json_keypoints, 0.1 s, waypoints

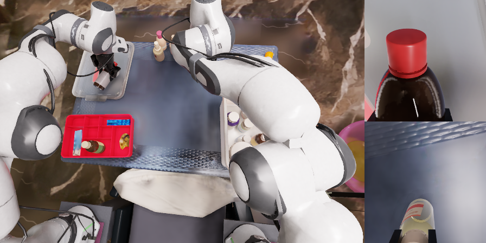R 713 -102 111, 0 -1 -100, -18 -98 1, 26. L 672 351 32, -30 30 -91, -39 -90 -17, 54. Camera 264 -94 862, 24 6 -97, 9 -100 -4
{"right": {"points": [713.5, -101.4, 230.9, 717.5, -79.3, 110.8, 709.2, -124.8, 111.1]}, "left": {"points": [707.2, 314.9, 140.9, 656.9, 317.6, 25.8, 686.2, 384.8, 38.6]}}

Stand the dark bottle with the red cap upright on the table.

{"right": {"points": [713.5, -100.6, 231.0, 714.9, -91.3, 111.0, 711.2, -111.2, 111.1]}, "left": {"points": [706.9, 314.9, 141.0, 664.7, 335.4, 29.2, 678.5, 367.0, 35.2]}}
